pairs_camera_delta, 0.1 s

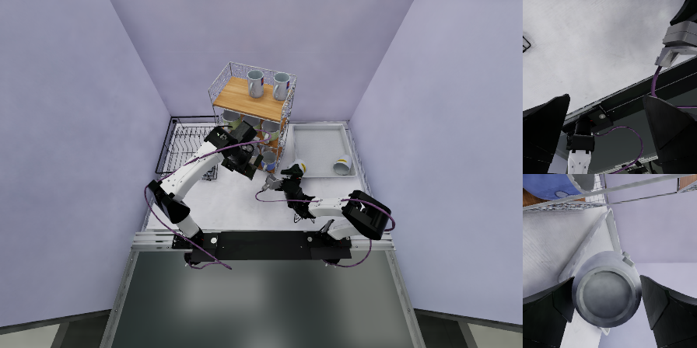R 151 -11 945, -11 -73 67, 21 -68 -71, 79. L -80 -7 809, 20 25 95, 87 40 -29, 91. Camera 956, -1 -50 -87

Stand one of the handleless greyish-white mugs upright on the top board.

R: position x=-26 y=+6 z=-29 rotation rx=+6.6 ry=+2.0 rz=-2.1 grip=-41 | L: position x=-7 y=+4 z=-2 rotation rx=-0.4 ry=-1.6 rz=+2.0 grip=+1
